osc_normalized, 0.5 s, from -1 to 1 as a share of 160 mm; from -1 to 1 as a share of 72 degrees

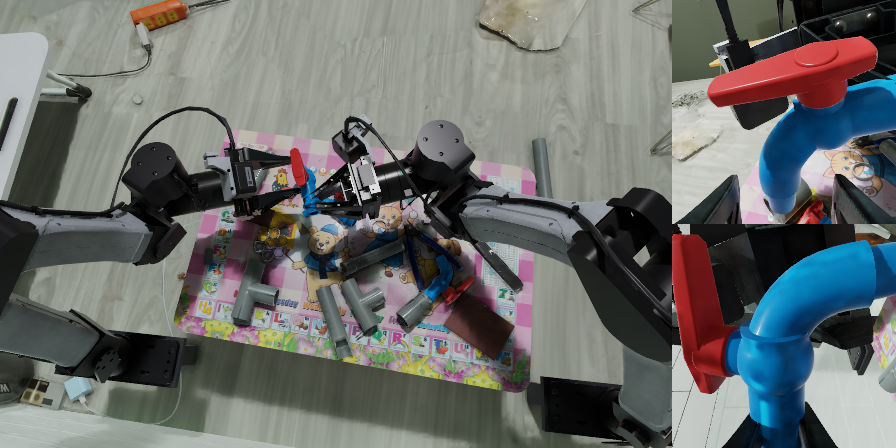R 245 80 166, -35 94 0, -1 0 -100, 17. L 294 125 142, 31 -94 -9, -93 -29 -22, 46. Camera 53 2 726, 28 8 -96, 10 -99 -5

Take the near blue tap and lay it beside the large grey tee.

[0.000, 0.000, 0.000, 0.000, 0.000, 0.000, 1.00, 0.012, -0.035, -0.005, 0.000, 0.000, 0.000, 0.08]
